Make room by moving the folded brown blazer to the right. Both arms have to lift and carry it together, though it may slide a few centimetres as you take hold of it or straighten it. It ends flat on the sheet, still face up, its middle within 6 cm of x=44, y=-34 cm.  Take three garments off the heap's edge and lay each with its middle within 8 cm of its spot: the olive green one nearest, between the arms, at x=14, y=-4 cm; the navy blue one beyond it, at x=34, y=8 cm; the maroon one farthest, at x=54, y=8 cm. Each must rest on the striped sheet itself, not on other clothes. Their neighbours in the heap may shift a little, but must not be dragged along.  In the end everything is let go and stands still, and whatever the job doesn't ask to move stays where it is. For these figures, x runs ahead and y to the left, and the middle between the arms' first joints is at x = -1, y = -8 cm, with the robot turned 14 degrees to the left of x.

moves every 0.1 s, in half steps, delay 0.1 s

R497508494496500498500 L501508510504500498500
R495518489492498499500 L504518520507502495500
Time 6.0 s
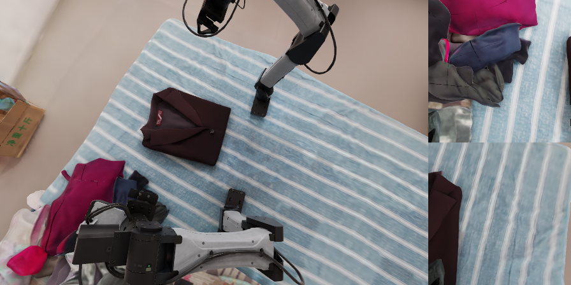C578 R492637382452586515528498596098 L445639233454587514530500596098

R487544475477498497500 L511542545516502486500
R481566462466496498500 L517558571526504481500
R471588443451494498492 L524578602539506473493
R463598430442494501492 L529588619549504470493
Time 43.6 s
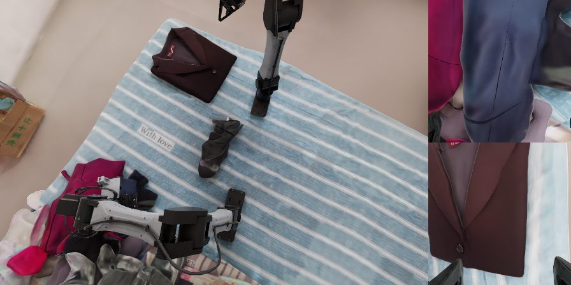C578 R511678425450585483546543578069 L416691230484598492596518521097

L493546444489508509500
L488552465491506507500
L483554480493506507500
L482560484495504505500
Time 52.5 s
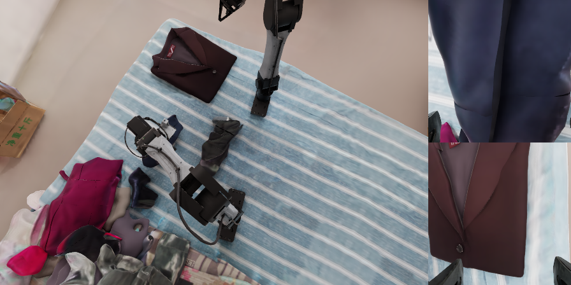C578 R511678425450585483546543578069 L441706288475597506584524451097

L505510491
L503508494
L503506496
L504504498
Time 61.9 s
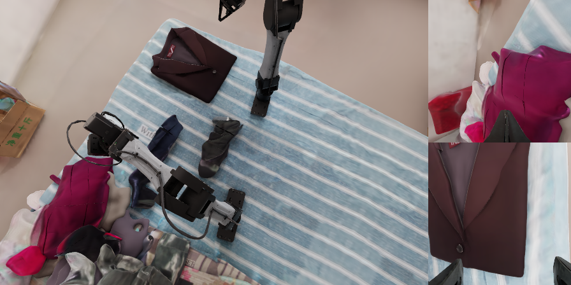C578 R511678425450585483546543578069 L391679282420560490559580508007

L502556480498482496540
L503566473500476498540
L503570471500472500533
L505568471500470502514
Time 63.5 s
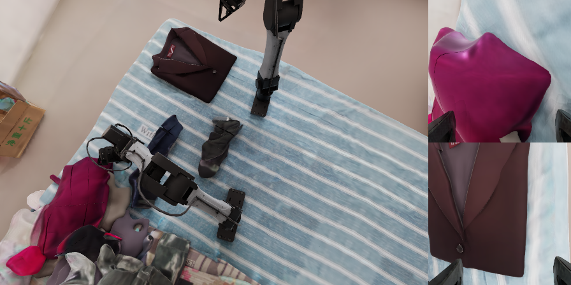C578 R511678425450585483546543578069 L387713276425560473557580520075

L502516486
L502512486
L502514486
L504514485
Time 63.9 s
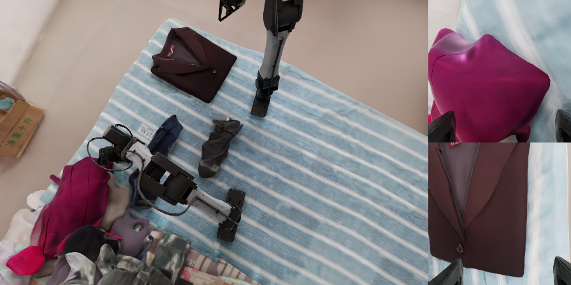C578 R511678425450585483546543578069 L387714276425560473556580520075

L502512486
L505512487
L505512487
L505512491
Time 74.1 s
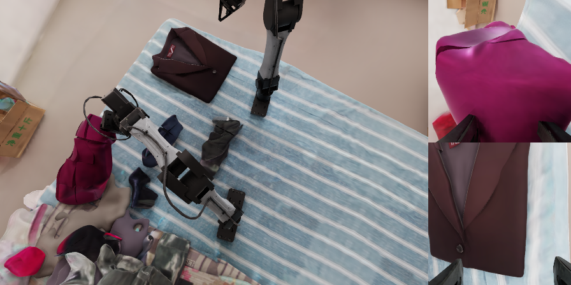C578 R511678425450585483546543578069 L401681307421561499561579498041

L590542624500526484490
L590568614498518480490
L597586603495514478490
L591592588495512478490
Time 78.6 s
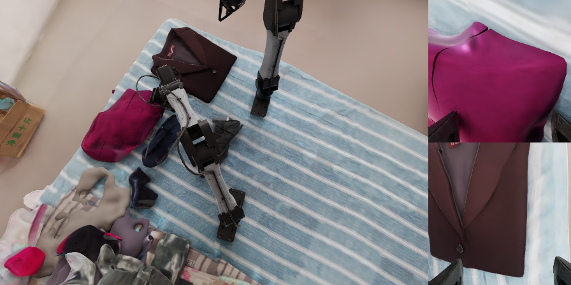C578 R511678425450585483546543578069 L438715341444582509580557482069

L532416496
L539380487506500503500
L544348479508500503500
L541322453509500505500
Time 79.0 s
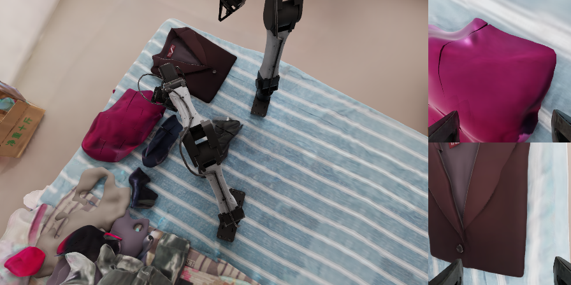C578 R511678425450585483546543578069 L442709341444582508580556481069

L535316425506498503500
L523336386512490499506
L514358363519482494506
L499388339527474489509
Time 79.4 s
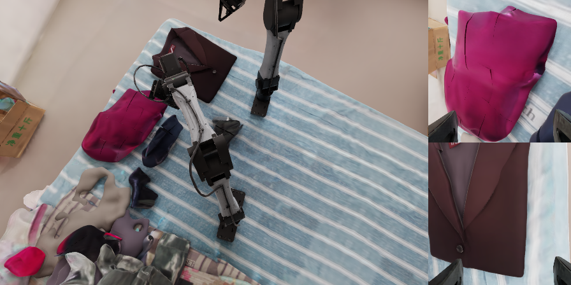C578 R511678425450585483546543578069 L447683331443581512580559485073

L488404336535472488506
L489414340539472487509
L492414350543474487506
L493414360545476489509
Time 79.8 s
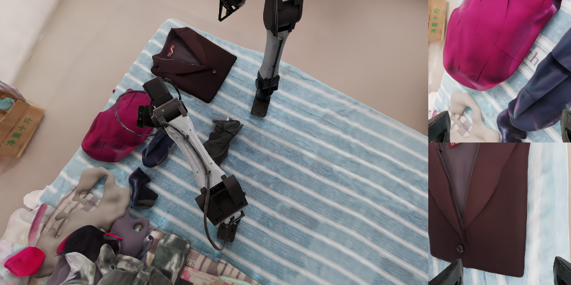C578 R511678425450585483546543578069 L445669303445583512584555506085

L495418362545478489507
L501432375539482487508
L507444392535488488505
L516464430525496489500
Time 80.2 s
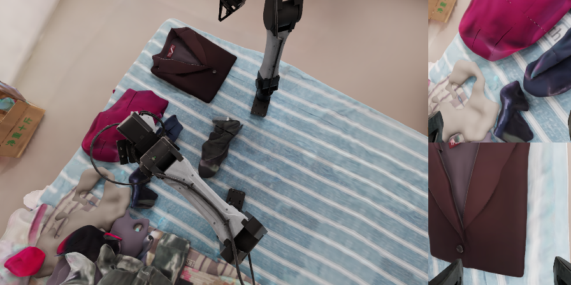C578 R511678425450585483546543578069 L440656278445581519581548532095

L519480455519502490500
L522492483511508493500
L520494498507510495500
L518492500506510499500
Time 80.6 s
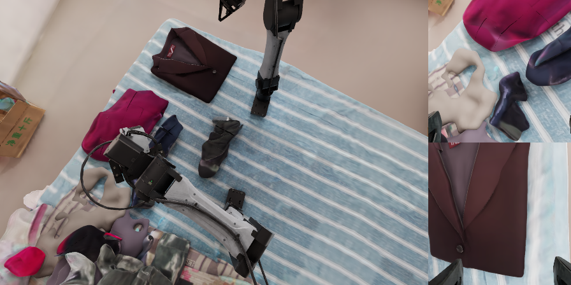C578 R511678425450585483546543578069 L440653270447582522582542539097

L514490500506508501500
L512490501506508503500
L512488499506506503500
L508488499506506503500
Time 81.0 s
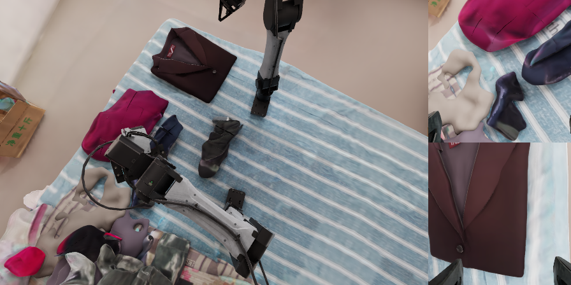C578 R511678425450585483546543578069 L441653270449583524583540538097

L502490502504504503500
L500498504
L498502504
L498500504
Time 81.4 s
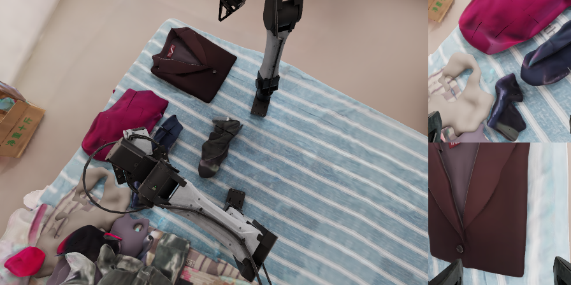C578 R511678425450585483546543578069 L442652270449582526584540537097

L496498502
hold
hold
hold
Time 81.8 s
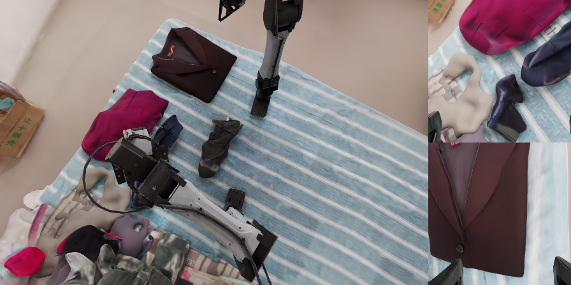C578 R511678425450585483546543578069 L442652270448581527583541537097

hold
hold
hold
hold
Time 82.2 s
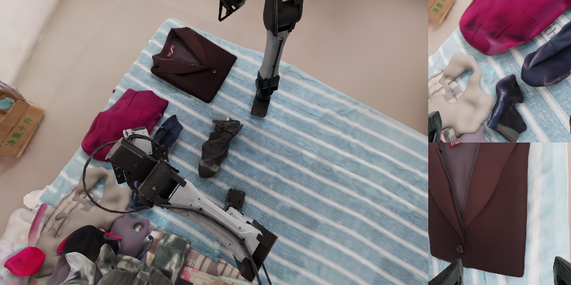C578 R511678425450585483546543578069 L442652270448581527583541537097

hold
hold
hold
hold
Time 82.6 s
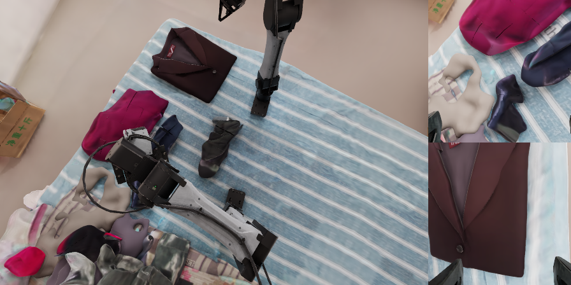C578 R511678425450585483546543578069 L442652270448581527583541537097

hold
hold
hold
hold
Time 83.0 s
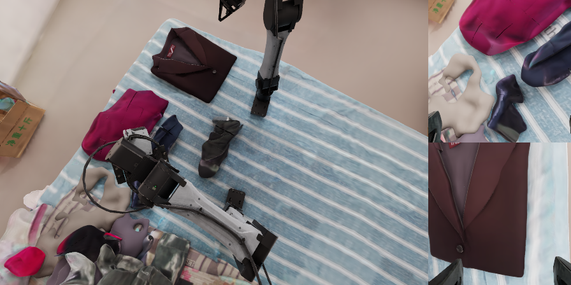C578 R511678425450585483546543578069 L442652270448581527583541537097

done
